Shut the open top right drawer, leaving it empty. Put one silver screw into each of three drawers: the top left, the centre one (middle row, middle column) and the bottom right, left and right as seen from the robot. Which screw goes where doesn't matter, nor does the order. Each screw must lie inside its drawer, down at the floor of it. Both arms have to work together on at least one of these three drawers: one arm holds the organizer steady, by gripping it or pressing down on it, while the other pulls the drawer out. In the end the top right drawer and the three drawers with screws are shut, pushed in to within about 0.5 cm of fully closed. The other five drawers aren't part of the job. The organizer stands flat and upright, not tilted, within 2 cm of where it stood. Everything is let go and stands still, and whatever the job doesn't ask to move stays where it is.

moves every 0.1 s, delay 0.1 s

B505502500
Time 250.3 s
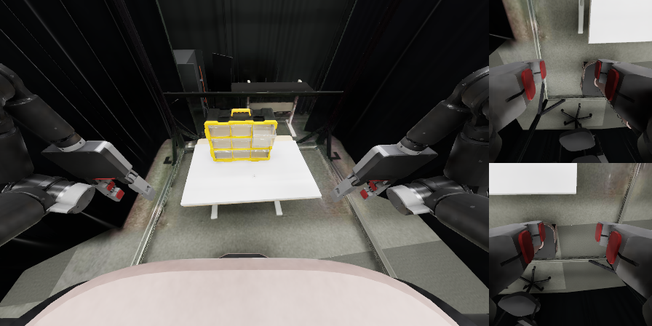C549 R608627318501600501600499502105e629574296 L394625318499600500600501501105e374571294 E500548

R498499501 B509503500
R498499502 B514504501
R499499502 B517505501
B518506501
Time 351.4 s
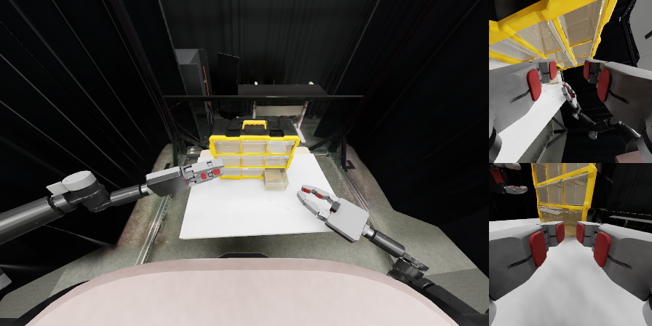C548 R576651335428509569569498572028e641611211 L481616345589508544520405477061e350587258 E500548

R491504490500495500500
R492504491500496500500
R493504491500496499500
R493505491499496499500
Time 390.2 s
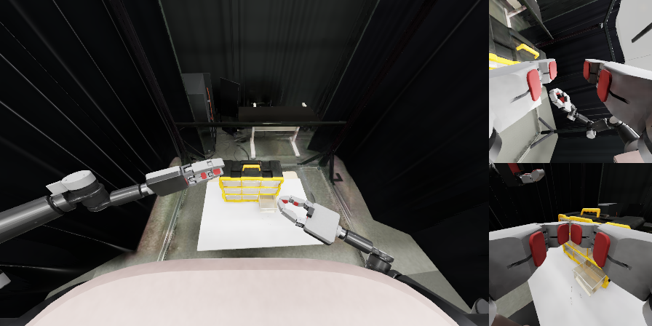C549 R544664332419513557558510581007e630617223 L475615348589508545520405477061e345587260 E500548

R502490493504495499500
R502489492505494499500
R502490493504494499500
R503491494504495499500
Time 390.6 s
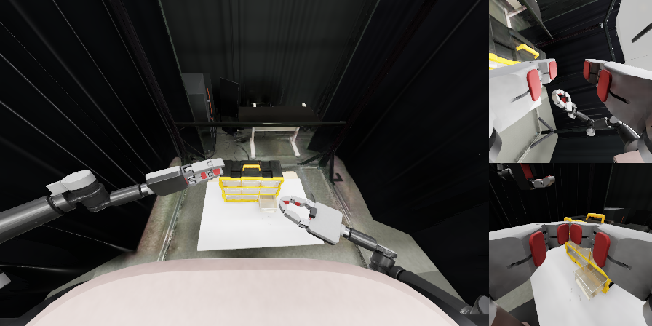C549 R545660329414510551551505586007e634615226 L475615348589508545520405477061e345587260 E500548

R502491494504496499500
R501495497
hold
hold
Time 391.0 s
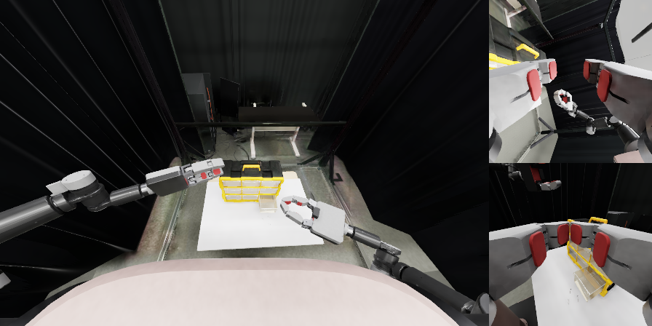C549 R545658327412509547547502588007e636614228 L475615348589508545520405477061e345587260 E500548

hold
R500507500e500506501 L500506500e499505500
R500514500e500513501 L500513500e499512500
R500518500e500518500 L500518500e499518500
R500518500e500519500 L500519500e499518499
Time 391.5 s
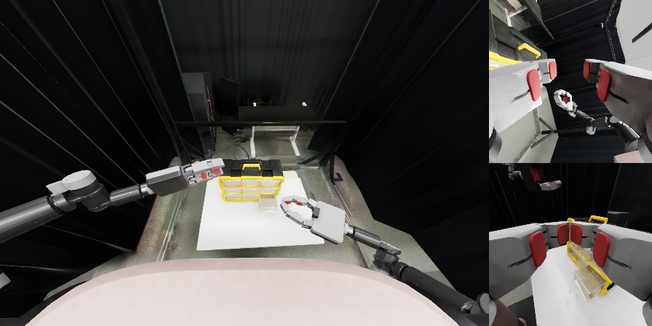C549 R545659328412509547547501588007e636615228 L475616348589508545520405477061e345587260 E500548

R500518500e500519500 L499519500e499518500
R500518500e500518501 L500518500e499518499
R500518500e500518501 L500518500e500518499
R500518500e500518501 L500518500e500518500
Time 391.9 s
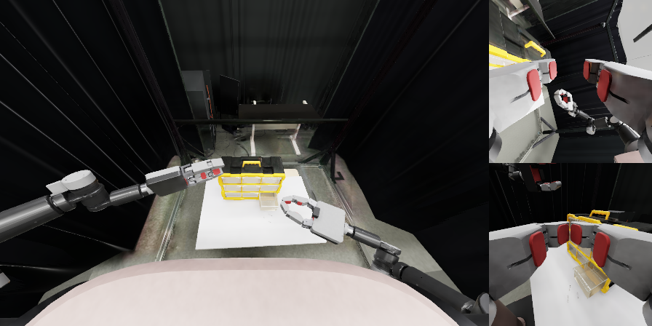C549 R547663327412509547547501588007e638620228 L476621347589508545521405478061e346592258 E500548

R500519500e500519500 L500518500e499518500
R500519500e500519500 L500518500e499518500
R500518500e500519500 L500519500e500518499
R500518500e500518501 L500518500e500518499
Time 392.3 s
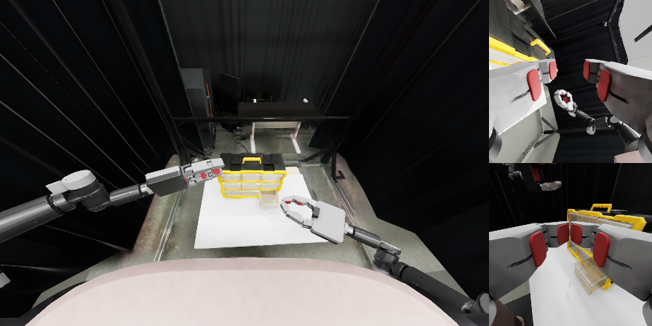C549 R545660326412509547548501588007e635616226 L474617347589508544520405477061e343588260 E500548

R500519500e500518501 L500518500e500518500
R500518500e500519500 L500518500e499518500
R500518500e500519500 L500518500e499518500
R500519500e500518501 L500519500e500518499
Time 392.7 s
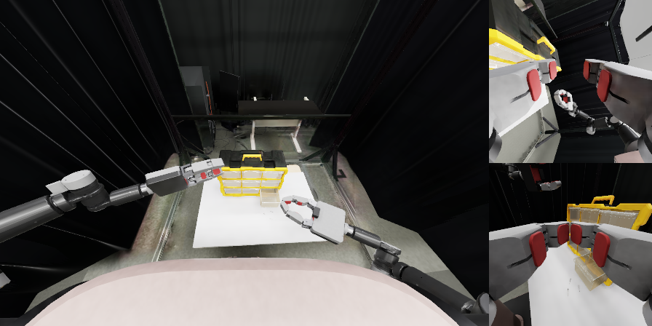C549 R545659326413509548548501588007e635615225 L475617347589508544520405477061e344588261 E500548

R500518500e500518501 L500518500e500518499
R500518500e500518500 L500518500e499518500
R500519500e500519500 L500518500e499518500
R500519499e500519500 L500519500e499518500
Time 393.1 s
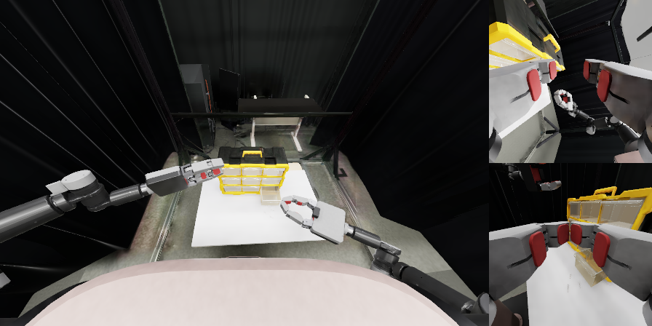C549 R544660328412509547547501588007e635615228 L473617348589508545520405478061e343588259 E500548

R500518500e500518500 L500518500e500518500
R500518500e500518501 L500518500e500518499
R500518500e500518501 L500518500e500518499
R500518500e500519501 L500519500e499518500
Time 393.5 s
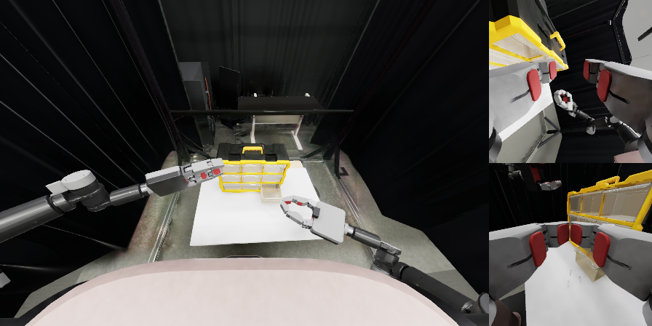C549 R547662322412509547547501588007e637618223 L476619343589508545520405477061e346590255 E500548

R500518500e500519501 L500518500e499518500
R500519500e500519501 L500518500e499518499
R500519500e500519501 L500518500e500518499
R500518500e500519501 L500518500e500518500
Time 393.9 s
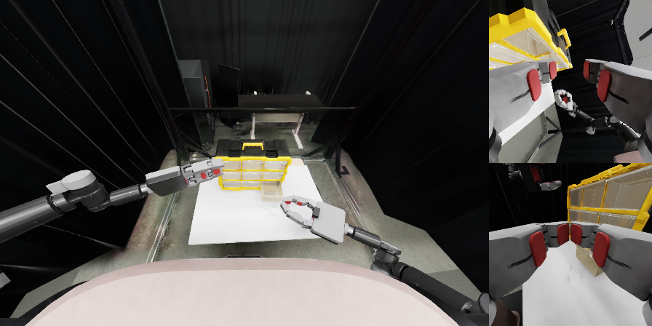C549 R546658326412509547548501588007e636614226 L475615346589508545520405477061e345586259 E500548

R500518500e500518500 L500518500e499518500
R500518500e500519501 L500518500e499518500
R500518500e500519501 L500518500e500518500
R500519500e500518501 L500518500e500518499
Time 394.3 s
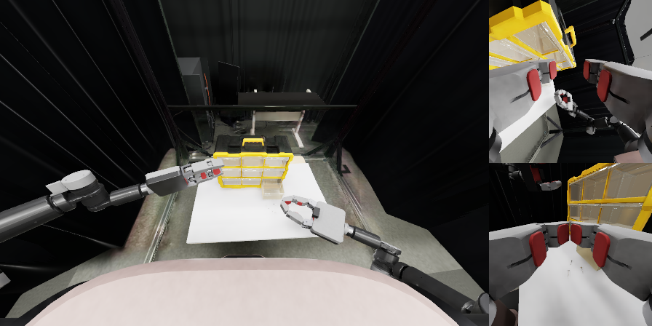C548 R547658325413509548548501588007e637614225 L477615346589508544520405477061e346586260 E500548

R500519500e500518501 L500519499e500518499
R500518500e500519500 L500518500e499518500
R500518500e500519500 L500518500e499518500
R500518500e500518501 L500519500e500518500
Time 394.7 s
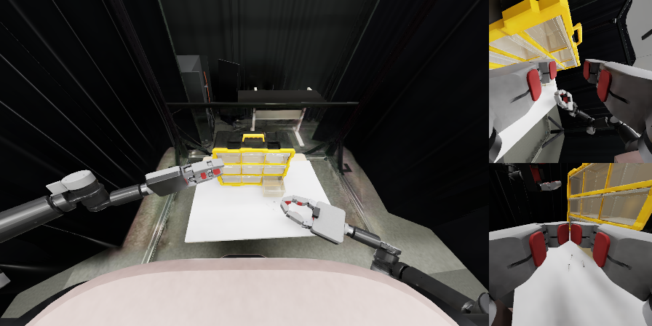C549 R547663329412509547547501588007e637619229 L476620349589508545520405477061e346591261 E500548

R500518500e499518501 L500519500e500518500
R500518500e500519501 L500518500e500518500
R500518500e500519500 L500518500e499518500
R500519500e500519501 L500518500e500518500
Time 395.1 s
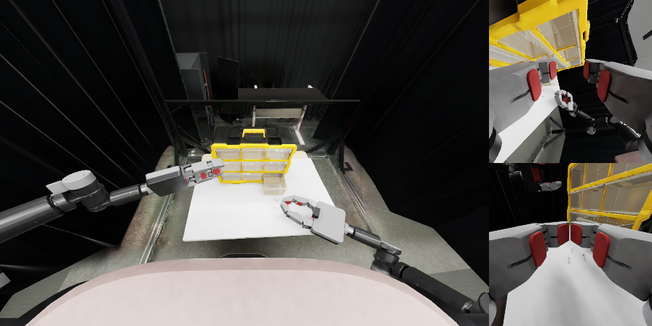C549 R545661324412509547547501588007e636617225 L474619344589508545521405477061e344589256 E500548

R500519500e500519501 L500518500e500518499
R500518500e500518500 L500518500e500518499
R500518500e500518500 L500518500e500518500
R500512500e500513500 L500512500e500512500
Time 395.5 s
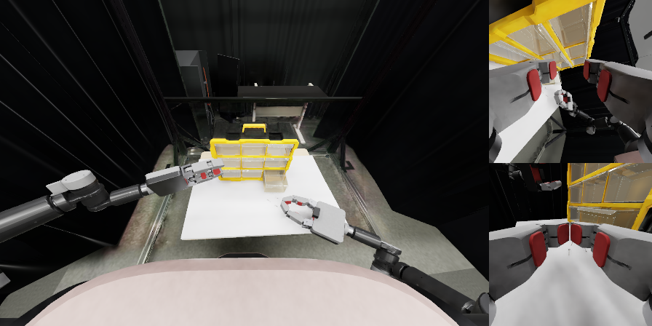C548 R545654323413509548548501588007e634609223 L474611345589508544520405477061e343582258 E500548

R500506500e500507500 L500506500e500506500
R500503500e500504500 L500503500e499503500
R499503500e501504500 L500504500e499503500
R499503500e502505500 L500503500e499504500
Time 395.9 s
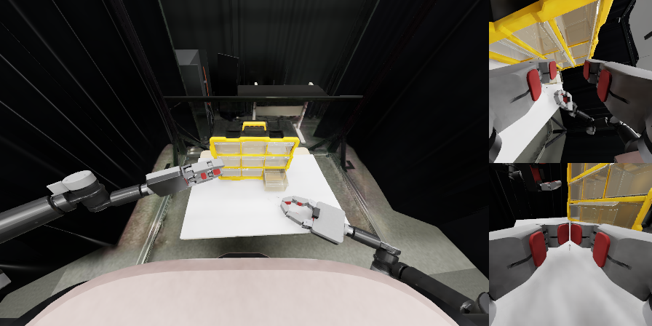C548 R552659324413509548548501588007e641614224 L481616345589508544520405477061e350586259 E500548

R500503500e502506499 L500503500e498504500
R500503500e502507499 L500503500e498504501
R500504499e501505500 L500504500e499504500
R500503500e500504501 L500503500e499503500
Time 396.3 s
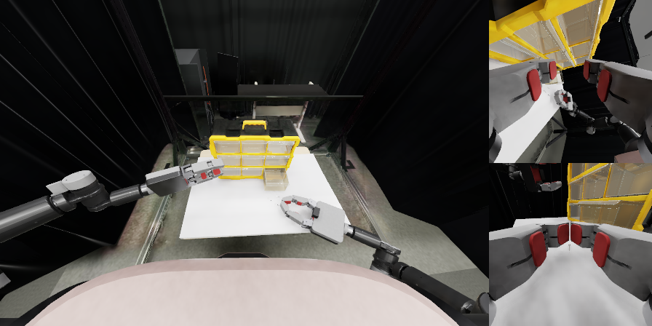C548 R551658324413509548548500588007e641614223 L481615345589508544520405477061e350586259 E500548

R500504500e500504500 L500504500e499503500
R500503500e501505500 L500503500e499504500
R500503500e502505499 L500503500e498504500
R500503500e502506499 L500503500e498504500
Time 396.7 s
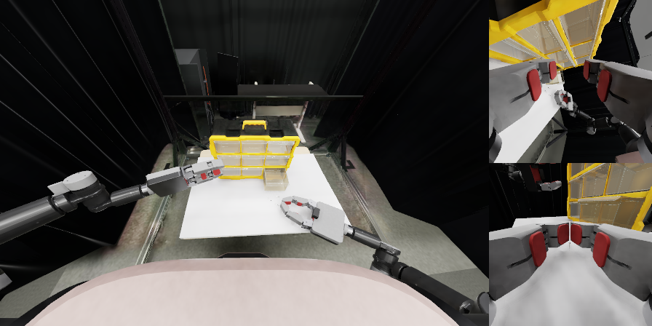C548 R552659324413509548548501588007e641614224 L481616345589508544520405477061e350587259 E500548

R500503500e502507498 L500503500e498504501
R500503500e501505500 L500503500e499503500
Re500502501 Le499501500
Re501502500 Le499500500
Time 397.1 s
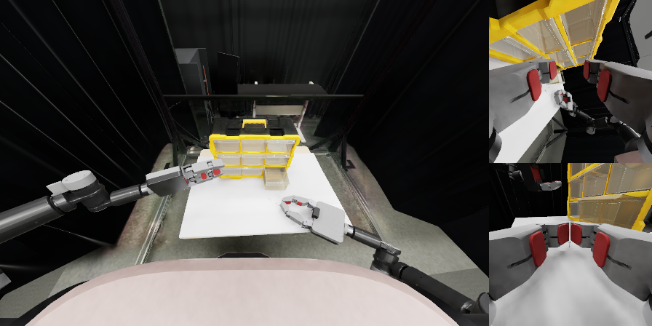C549 R548659326412509546546500589007e639615228 L477616346588508546521405478061e348587257 E500548

Re501502500 Le499500500
Re501502500 Le499501500
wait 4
R497502501500500500505
R495503502500500501505
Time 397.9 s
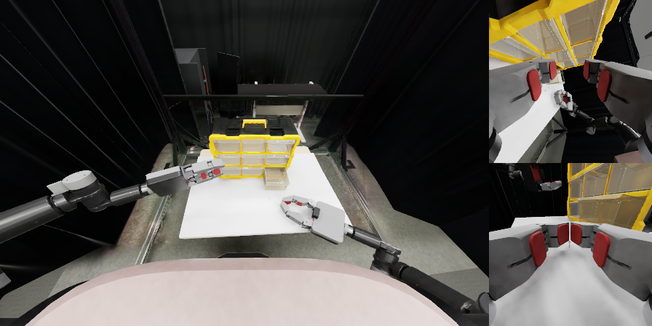C549 R548659326412509546546500589009e639615228 L477616346588508546521405478061e348587257 E500548

R496503502
R496503502500500500508
R495502502500501500506
R495502502
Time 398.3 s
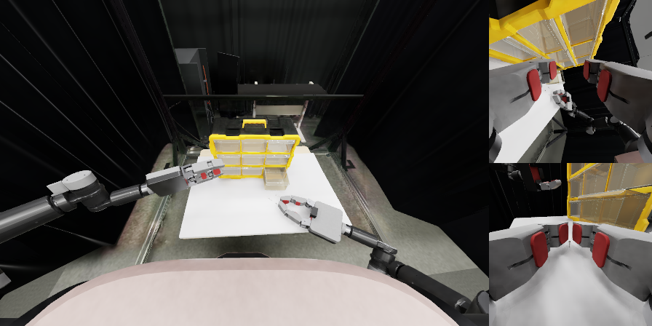C549 R546660327412508546547501588016e638615229 L477616346588508546521405478061e348587257 E500548

R497502501
R498502501500500500507
R497502502500500500509
R497502502
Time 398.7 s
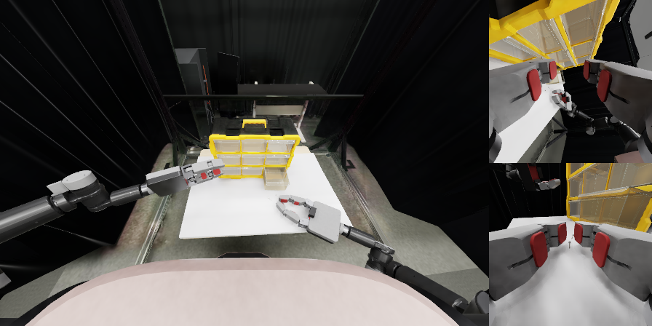C549 R545660328412508547547502588023e637616229 L477616346588508546521405478061e348587257 E500548

R497502501
R497502501
R499502501
R499502501e493504499
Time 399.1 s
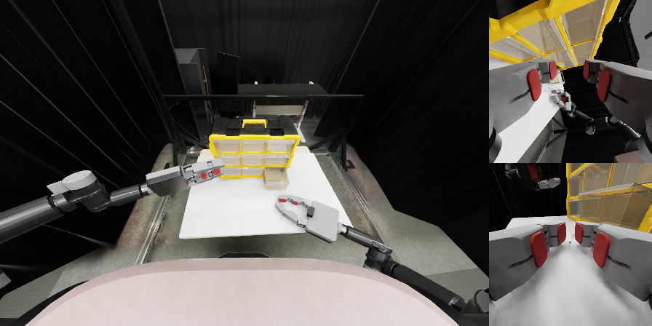C549 R544661328412508547547502588023e636617230 L477616346588508546521405478061e348587257 E500548

R499502501e493504498
R499501502
R498502501
R498502501
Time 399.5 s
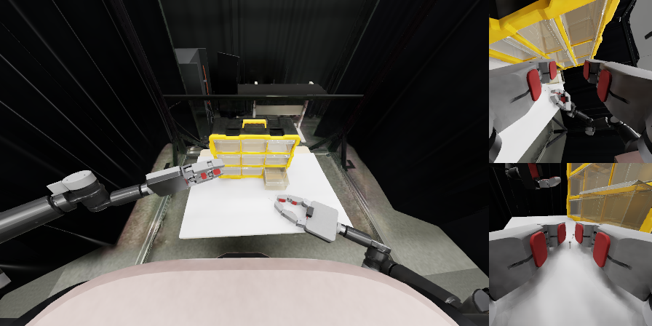C549 R543661329412508547547501588024e634618230 L477616346588508546521405478061e348587257 E500548

R499502501
R499502500
R498502500
R499503501
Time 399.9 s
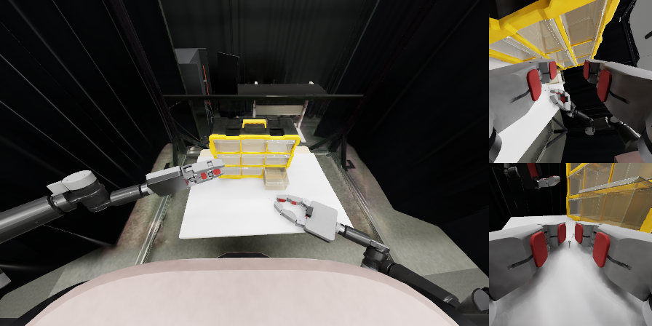C549 R543662329412508547547501588023e634618230 L477616346588508546521405478061e348587257 E500548

R499503501
R499502501
hold
hold
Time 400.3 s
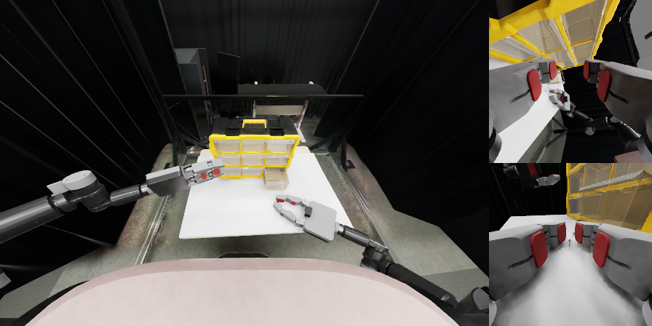C549 R542663329412508547547502588024e633618231 L477616346588508546521405478061e348587257 E500548

hold
hold
hold
hold
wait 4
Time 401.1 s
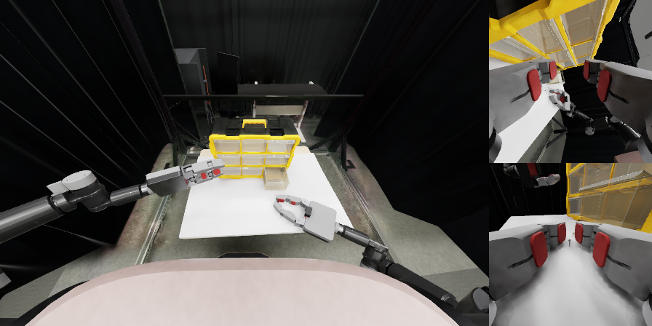C549 R542663329412508547547501588024e633618231 L477616346588508546521405478061e348587257 E500548

hold
hold
hold
hold
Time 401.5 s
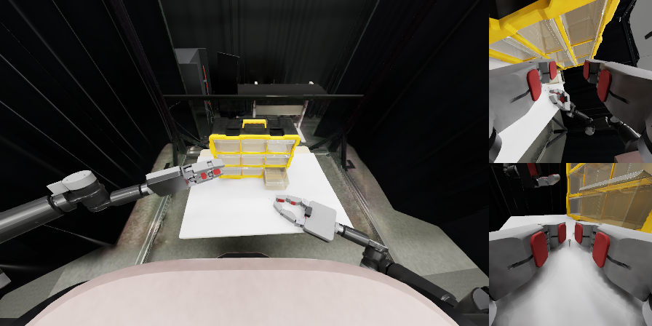C549 R542663329412508547547501588024e633618231 L477616346588508546521405478061e348587257 E500548

hold
hold
hold
hold
hold
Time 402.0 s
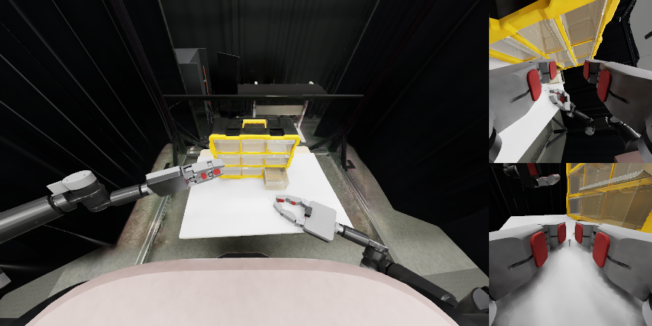C549 R542663329412508547547501588023e633618231 L477616346588508546521405478061e348587257 E500548

hold
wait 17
R499501499
R499502499
R499502500
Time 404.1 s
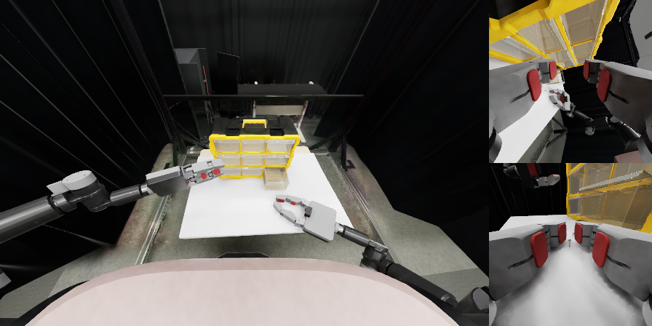C549 R542663329412508547547501588024e633618231 L477616346588508546521405478061e348587257 E500548

R499502500
R499502500
R500502500
R500503500
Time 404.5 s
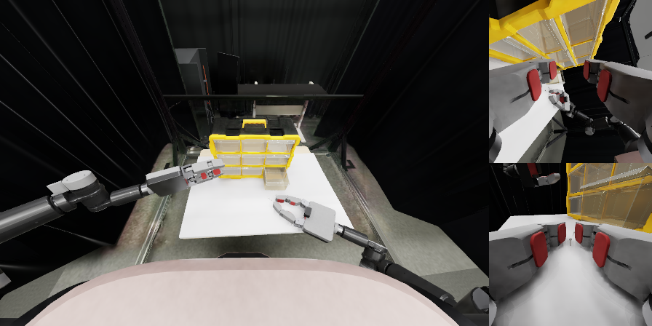C549 R542664329412508547547502588024e633619231 L477616346588508546521405478061e348587257 E500548

R500503500
R500503500500500500496
R500503500500500500494e494503499
R500502500e494503498
